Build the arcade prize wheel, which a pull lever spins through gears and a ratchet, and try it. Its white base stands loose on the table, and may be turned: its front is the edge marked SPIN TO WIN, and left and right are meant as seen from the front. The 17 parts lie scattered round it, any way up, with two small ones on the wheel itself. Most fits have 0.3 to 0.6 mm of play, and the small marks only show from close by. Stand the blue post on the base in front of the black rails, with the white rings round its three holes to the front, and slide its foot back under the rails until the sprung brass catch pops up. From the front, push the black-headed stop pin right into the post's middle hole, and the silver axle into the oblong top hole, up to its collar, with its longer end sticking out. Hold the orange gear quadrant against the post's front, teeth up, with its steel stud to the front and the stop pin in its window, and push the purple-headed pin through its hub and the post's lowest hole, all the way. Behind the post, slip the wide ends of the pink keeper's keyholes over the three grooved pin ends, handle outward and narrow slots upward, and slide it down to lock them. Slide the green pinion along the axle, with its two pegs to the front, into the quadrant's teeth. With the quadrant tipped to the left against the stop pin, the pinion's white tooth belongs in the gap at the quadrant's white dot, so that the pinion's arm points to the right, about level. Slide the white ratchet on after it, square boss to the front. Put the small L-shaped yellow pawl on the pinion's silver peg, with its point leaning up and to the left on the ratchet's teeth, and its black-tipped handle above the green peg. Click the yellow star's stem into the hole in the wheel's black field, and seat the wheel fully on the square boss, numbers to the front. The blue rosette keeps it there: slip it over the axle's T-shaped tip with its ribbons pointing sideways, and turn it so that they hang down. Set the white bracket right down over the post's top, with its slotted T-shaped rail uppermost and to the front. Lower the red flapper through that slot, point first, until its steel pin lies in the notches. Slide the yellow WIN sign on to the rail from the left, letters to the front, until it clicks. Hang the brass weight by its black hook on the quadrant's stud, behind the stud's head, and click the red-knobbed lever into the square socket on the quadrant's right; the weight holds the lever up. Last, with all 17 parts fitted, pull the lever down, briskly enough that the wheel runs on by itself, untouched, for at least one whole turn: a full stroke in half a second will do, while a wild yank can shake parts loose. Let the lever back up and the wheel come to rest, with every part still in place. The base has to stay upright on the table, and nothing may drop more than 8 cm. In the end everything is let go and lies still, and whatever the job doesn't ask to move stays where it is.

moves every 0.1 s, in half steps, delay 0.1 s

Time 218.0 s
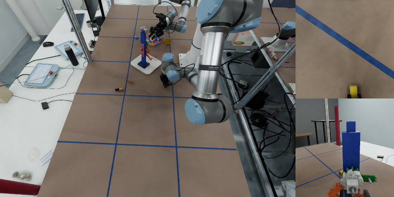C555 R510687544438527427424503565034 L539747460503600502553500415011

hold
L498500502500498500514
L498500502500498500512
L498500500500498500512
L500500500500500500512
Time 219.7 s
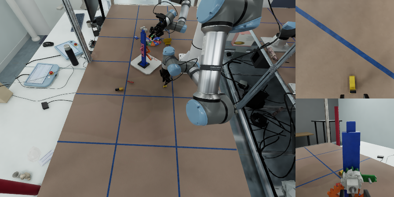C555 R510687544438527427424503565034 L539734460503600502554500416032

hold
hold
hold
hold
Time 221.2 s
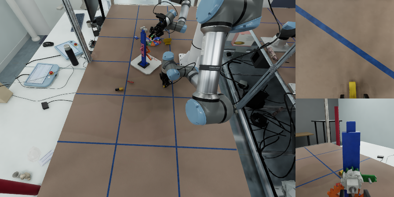C555 R510687544438527427424503565034 L539744460503600503553501415032

L502522504
L502514504
L500508504500500500468
L500504504500500500468
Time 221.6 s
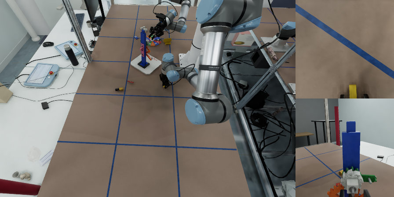C555 R510687544438527427424503565034 L539747460503600503553501415032

L500502502500500500468
hold
L500500500500500500482
L500498500500500500489
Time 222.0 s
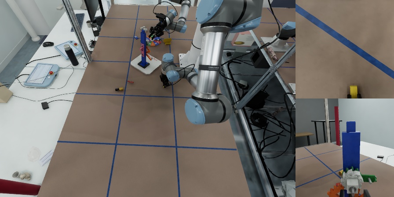C555 R510687544438527427424503565034 L539747460503600503553501415011

L500498500500500500489
L500480500500500500489
L500460500
L500440500
L500426496
L498434496
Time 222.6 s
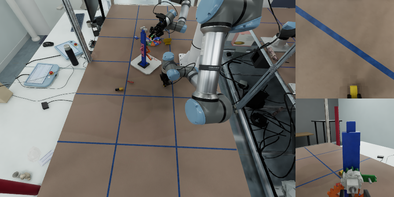C555 R510687544438527427424503565034 L539743460503600503553501415011

L497444494498500500490
L498480496
L498510496
L498536496
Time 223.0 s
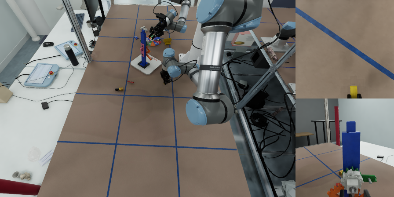C555 R510687544438527427424503565034 L539737460503600502553500415011

L498552498
L498552500
L498548500
L498538500
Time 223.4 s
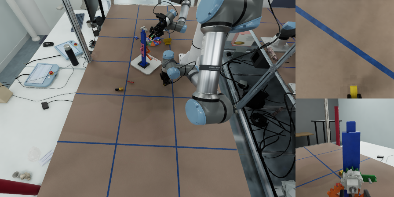C555 R510687544438527427424503565034 L539742460503600502553500415011

L500530500
L500520500
L500512500
L500508500
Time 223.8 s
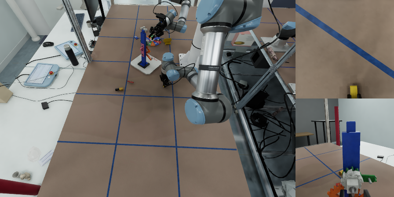C555 R510687544438527427424503565034 L539746460503600502553500415011

hold
hold
hold
hold
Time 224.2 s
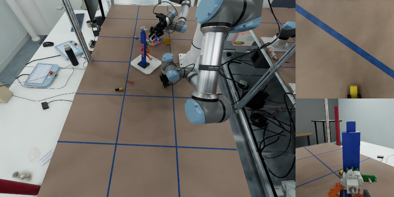C555 R510687544438527427424503565034 L539747460503600502553500415011

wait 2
R507490487504496502492 L500498500498500500514
R513478474511492505492 L500498500498500500512
R523460453517486506492 L500498500498500500512
R532446438523482510490 L500498500500500500512
